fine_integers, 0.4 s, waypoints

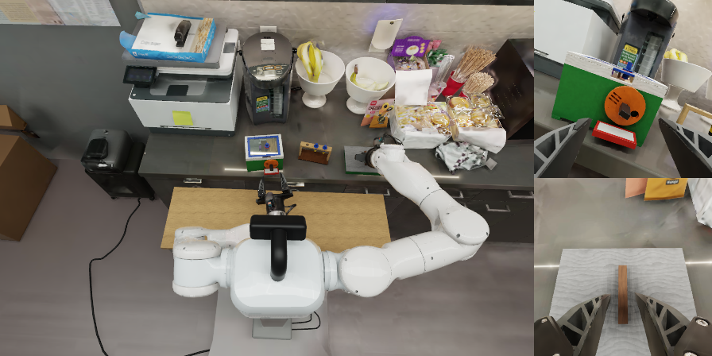R 531 -380 57, 57 -2 -82, -3 -100 0, 24. L 420 18 58, 99 10 0, 10 -93 35, 69. Camera -162 16 1101, 49 2 -87, 3 -100 -1
53062,-37993,5708,29890,-524,9381,2363,42042,1767,5838,20508,4774,20899,6949

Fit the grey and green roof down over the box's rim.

53462,-37982,4708,29785,-502,9480,2140,42039,1829,5903,20512,4760,20918,7024
